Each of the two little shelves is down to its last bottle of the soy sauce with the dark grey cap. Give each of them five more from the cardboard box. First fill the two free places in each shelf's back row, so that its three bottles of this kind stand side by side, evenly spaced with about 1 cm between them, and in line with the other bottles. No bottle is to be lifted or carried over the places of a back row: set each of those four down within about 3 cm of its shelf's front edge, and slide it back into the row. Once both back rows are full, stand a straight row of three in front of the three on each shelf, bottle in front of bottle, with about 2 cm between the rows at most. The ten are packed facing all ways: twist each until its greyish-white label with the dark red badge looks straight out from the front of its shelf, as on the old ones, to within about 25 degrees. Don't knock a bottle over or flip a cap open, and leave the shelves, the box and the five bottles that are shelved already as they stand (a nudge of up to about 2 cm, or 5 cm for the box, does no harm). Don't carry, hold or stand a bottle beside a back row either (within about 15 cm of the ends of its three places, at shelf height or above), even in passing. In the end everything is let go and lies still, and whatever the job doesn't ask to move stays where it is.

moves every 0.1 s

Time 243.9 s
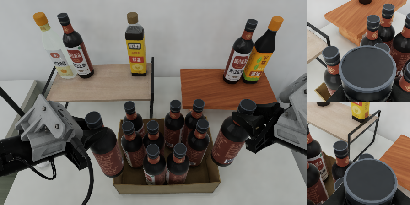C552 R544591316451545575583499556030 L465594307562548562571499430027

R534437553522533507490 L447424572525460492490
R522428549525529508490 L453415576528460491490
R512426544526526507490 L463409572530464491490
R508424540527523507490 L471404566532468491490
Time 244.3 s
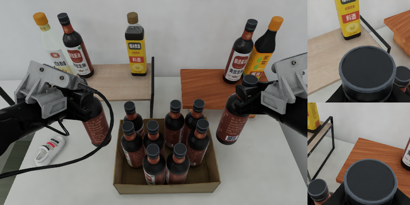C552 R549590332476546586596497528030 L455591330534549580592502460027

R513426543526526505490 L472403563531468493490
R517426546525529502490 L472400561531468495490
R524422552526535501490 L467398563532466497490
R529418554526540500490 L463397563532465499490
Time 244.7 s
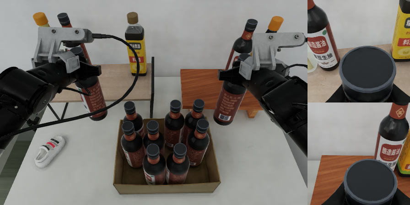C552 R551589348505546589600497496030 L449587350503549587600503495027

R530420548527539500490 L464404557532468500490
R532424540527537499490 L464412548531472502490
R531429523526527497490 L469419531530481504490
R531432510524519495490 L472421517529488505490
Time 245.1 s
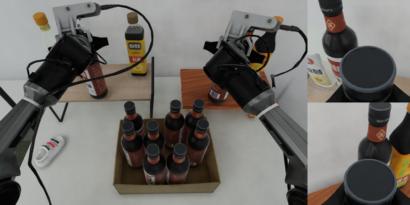C552 R553591369540543581589500455030 L444587373471547584595502531027

R526443499520510492490 L478433505525495507490
R523453494516506491490 L481442500522498508490
R522459490513504491490 L482450496518499508490
R521471491509504491490 L484464498513500509490
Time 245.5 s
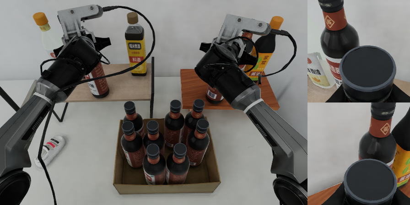C552 R552594372543543579588500452030 L443590376468546583594501535027

R522469491509504492521 L484462497512500509525
R522467491509504492521 L484460497513500509525
R516460483510503492515 L486455487513499509517
R509453475511502492500 L488450477513498509500
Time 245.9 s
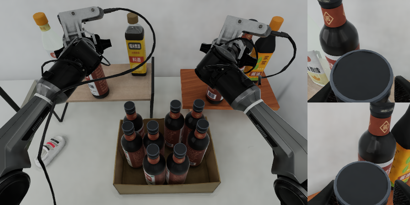C552 R552595371543543579588500452050 L444591375468547582594502535051

R501447472512500493500 L491445469513498508500
R496441470514498494500 L491441465513498507500
R506445476514500494500 L486445474514498507500
R516449482513502493500 L482451484514498508500
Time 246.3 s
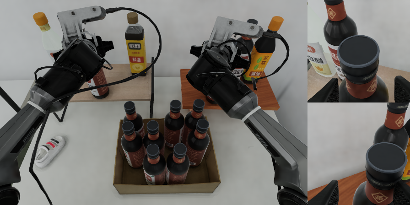C552 R544592367538543582590502457050 L447587367469548582594502535051

R522452485513504493500 L480456491514498508500
R525454487512504492500 L480457494514498509500
R525454488512504493500 L481456494514498508500
R525455488512504492500 L481456494514498508500
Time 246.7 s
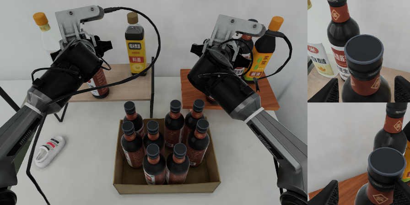C552 R545589366537541583590504458050 L446585366468546583594502535051

R522460490511504492500 L483460496513498508500
R518471493508504493500 L487470499510498508500
R512483497505503493500 L491480502507499507500
R506491500503502495500 L494487503505499506500
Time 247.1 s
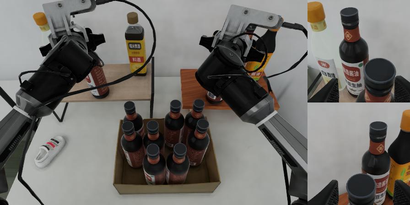C552 R549581363541533585589503455050 L443578365466538586593502536051

R503496501502501496500 L496491502503500504500
L497495501502499503500
L498498500
hold
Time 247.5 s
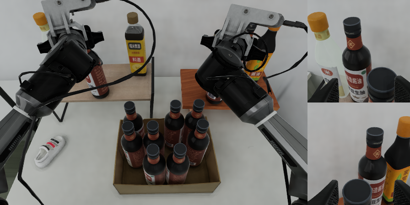C552 R550580364543531585589501455050 L442576366464535587593504537051

hold
hold
hold
R498504500499490500500 L502504500499509499500
R497507499499479500500 L503507501500518499500
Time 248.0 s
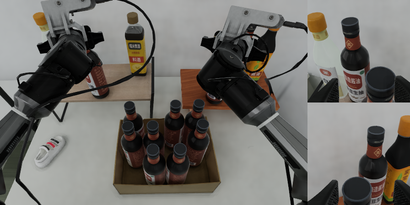C552 R550581363539531587591500459050 L442576365468535588595504532051

R493508499501466501500 L505508502501528497500
R490507499502458503500 L507507502503533495500
R489500501505460505500 L507502502504530494500
R489493502508466506500 L507497503506526494500
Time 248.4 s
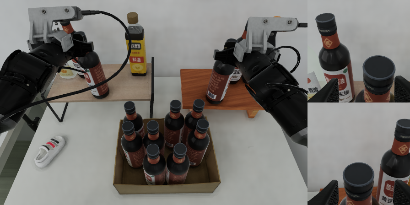C552 R551585363503533594600501496050 L441580365497536593600501503051

R492489503509475507500 L505494503506520494500
R496486503509481508500 L503492503506517493500
R498488503507485509500 L503494502504516492500
R499488503506487509500 L504496502503517491500
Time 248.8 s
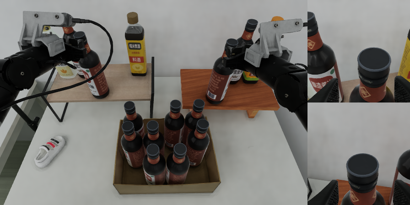C552 R552587362482534592598503518050 L441582365517537592598499482051

R499489504506485510500 L506493500504521490500
R499491505505484511500 L508490500505525489500
R498485504508475512500 L509488500506530489500
R498480503510467513500 L509486500508533489500
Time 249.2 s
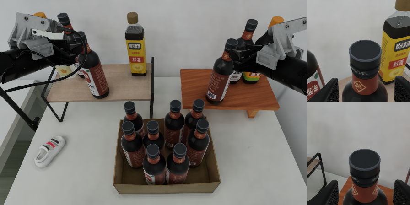C552 R553588361461532586592503540050 L440583363542536583590498456051

R498478503512461513500 L511484501508528489500
R498475502514459513500 L513483502507522489500
R498476508513470512500 L513481502506513488500
R499477515512481512500 L512480501505508487500
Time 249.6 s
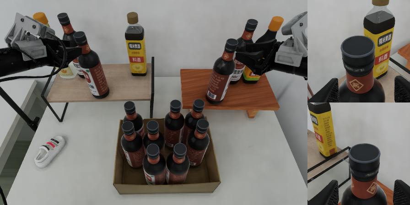C552 R556590363433529568571500570050 L441585363557536574579500439051

R496474513510491514500 L510478501505505486500
R494471507508495515500 L509477501504504486500
R492469502507496516500 L509477501504503486500
R493468502507497516500 L510478501504503486500
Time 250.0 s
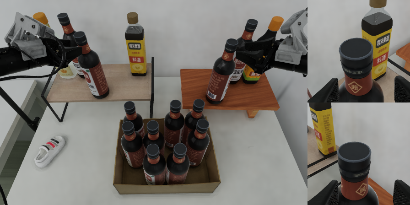C552 R557591366431528567569498572050 L441584363558535574578500438051

R493469501506497516500 L509479501504503487500
R492469501506497516500 L508481501503503488500
R493471501506497516500 L507484500503502490500
R493473501505498514500 L506487500502501492500
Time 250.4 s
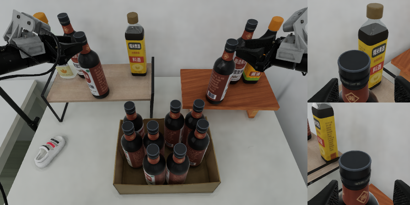C552 R557589366429525566568499573050 L442582364561530573577496437051

R495477501504498512500 L504490500502501494500
R496480500504499510500 L503494499501500496500
R496484500503499508500 L502496499
R497489500502500506500
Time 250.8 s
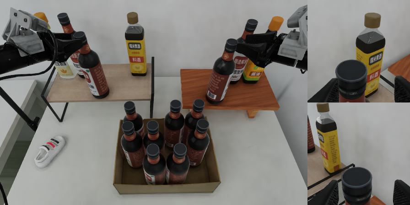C552 R556585366427518566567502574050 L443579364563525573577493436051

R498493500501500504500
R499497500
hold
hold
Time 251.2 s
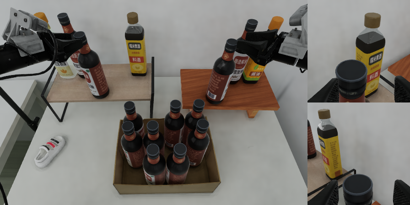C552 R555583367426514566567503574050 L443579364563525573577493436051

hold
hold
hold
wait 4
R497508498499500497500 L498507508500499505500
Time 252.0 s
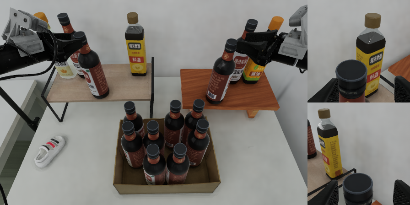C552 R555583367426515566567504574050 L443579364563525574577494437051

R494517496499500494500 L496513515500498509500
R493526498498500490500 L499522521498496511500
R493530499497499487500 L504528524496496511500
R490523507496499489500 L506524521497497509500
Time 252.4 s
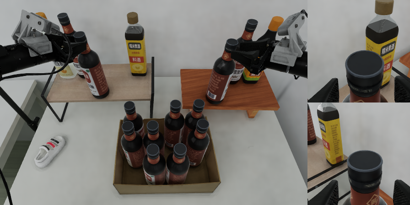C552 R554590366427522565567502575050 L443584368558532575579499439051

R487516514495499491500 L506516517498498506500
R487510516496500494500 L504507511500498503488
R490507514498501496500 L503501507500499502488
R496504509499501497487 L502499504501499502468
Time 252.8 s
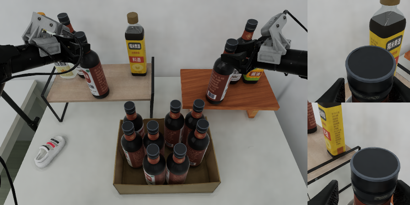C552 R548595369427530562565501576050 L444589372556535575580501440040

R499501506501501498487 L501500503500500502474
R501499505501502498468 L498487502504492501486
R501499504501502498474 L496473500508485500486
R502486502503509500485 L490467501511473500486
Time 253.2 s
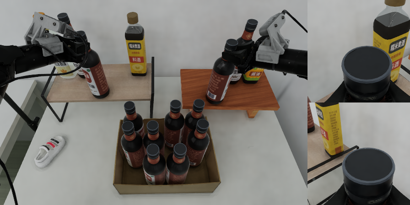C552 R548596370428530563566501575028 L445588372549536579585500447028

R502474500506516501485 L484461502515465501490
R507473501508529500486 L483451501519466500490
R513473502509539499490 L484441500523471501490
R519464503513544498490 L489436498524479501490
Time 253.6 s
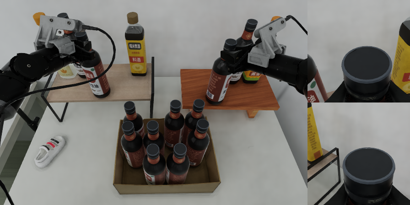C552 R548596370444531577581501558028 L445588373526535590596500472028

R525455505518544498490 L494430497526484502490
R522444504522534498490 L497431495525488503490
R518434502527525498490 L501431494525491504490
R511434499526516496490 L500435497522489505490
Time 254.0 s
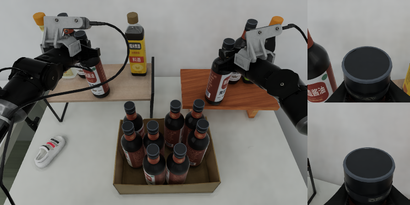C552 R547595371473529592596499528028 L444588373506535593600501493028

R505433496525511495490 L500438499520488506490
R500432495523508496490 L494436506521482506490
R497431494523507496490 L490434512521478507490
R498435494521506497490 L489430522521484508490
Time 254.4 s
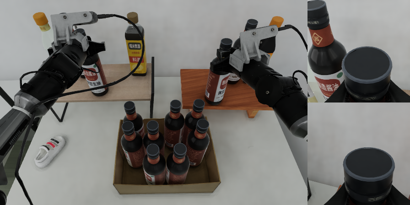C552 R546595371479529593597497523028 L442588377483535592598501518028

R500436495520507497490 L492431515520493509490
R502434496522507496490 L494431505520500510490
R501437496521508495490 L492429509520502511490
R505435498521516492490 L490424519521502511490
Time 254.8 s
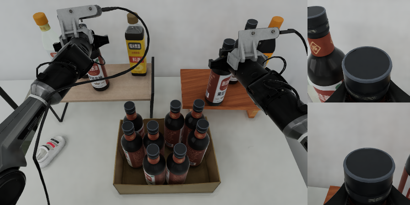C552 R548595370494531595600500507028 L443588384478535591597501524028

R510433499522524490490 L490420528522502511490
R516425503524533490490 L490417528522502511490
R522417505527538490490 L489413525523502511490
R526415512526532490490 L488411515523502511490
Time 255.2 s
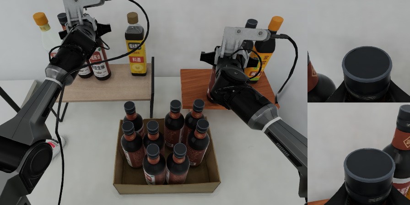C552 R551595374530529591595497470028 L442588398477534591597500524028

R529413517525525489490 L488411506524502511490
R526410524524514488490 L489425497520501510490
R522407527523506487490 L490437491517500510490
R521406527523502486490 L491455490512499510490
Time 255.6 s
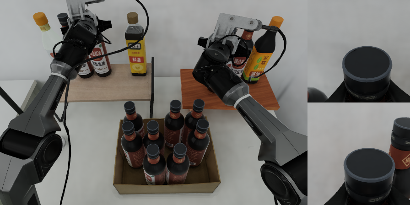C552 R553594384544527585589498455028 L442588402478535591597501524028

R521403524523501485490 L492472492508498510490
R521403515524501485490 L492470492508499511524
R521402505524502485490 L492468492508499511524
R518416495520502486490 L494466484508499510517
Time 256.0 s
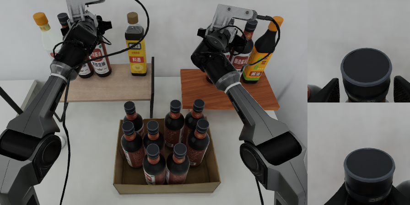C552 R555595397545528585588498453028 L442588401477535591597501524050

R514428489517502487490 L498465475507499510500
R512443487514502487490 L500463468508499510500
R509458489510503488490 L500461466508499510500
R510456489510503488524 L497464476508499510500
